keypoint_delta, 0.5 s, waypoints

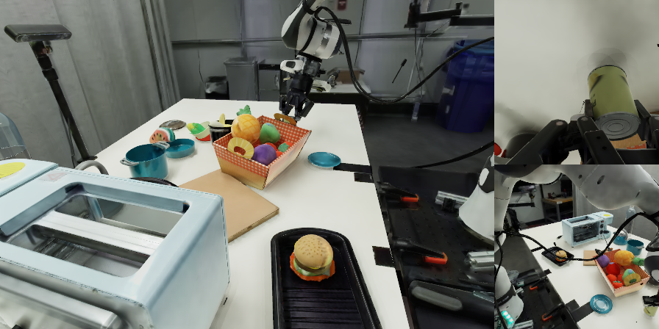R 134 363 931, -32 90 -31, 67 -1 -74, 42. Camera 431, -2 49 87, 100 4 0

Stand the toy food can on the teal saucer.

R598479420519498484460500540
